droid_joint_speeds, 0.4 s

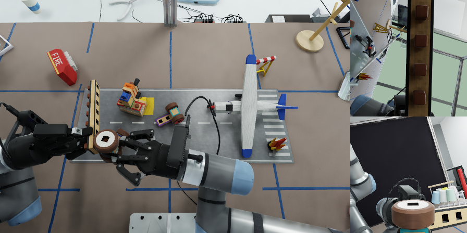R joints 13 -51 79 17 85 24, 302 128 279, 22 97 4, 94 -20 -29, 32. L joints -24 -99 -91 -217 -92 -122, 332 179 278, 23 -97 4, 26 10 96, 32. Camera 226 -18 691, 35 -1 -94, -1 -100 1

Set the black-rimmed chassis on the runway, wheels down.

[0.26, 0.00, 0.16, -0.42, 0.66, 0.09, 1.00, 0.00, 0.00, 0.00, 0.00, -0.01, 0.00, 1.00]
